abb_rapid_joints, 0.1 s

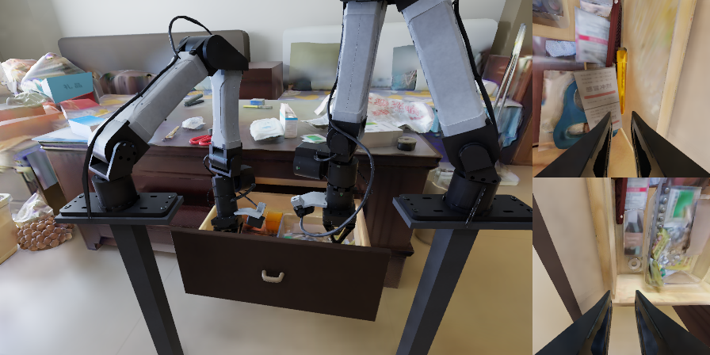R joints 64 118 31 -3 0 -18, 93 -118 394, 0 -1 -100, 99 -14 0, 32. L joints -35 148 51 -7 18 61, 147 142 307, -37 -13 -92, -93 8 36, 27. Camera -408 1 801, 89 7 -45, 6 -100 -3
T_ROB_R: MoveAbsJ [64.2,117.9,30.6,-3.2,0.1,-17.9], vmax, fine, tool0;
T_ROB_R: g_MoveTo 32.3;
T_ROB_L: MoveAbsJ [-34.7,148.1,50.7,-6.6,18.4,60.8], vmax, fine, tool0;
T_ROB_L: g_MoveTo 27.1;

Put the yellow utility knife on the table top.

T_ROB_R: g_MoveTo 33.4;
T_ROB_L: MoveAbsJ [-34.1,150.3,50.7,-4.9,20.8,61.7], vmax, fine, tool0;
T_ROB_L: g_MoveTo 27.2;
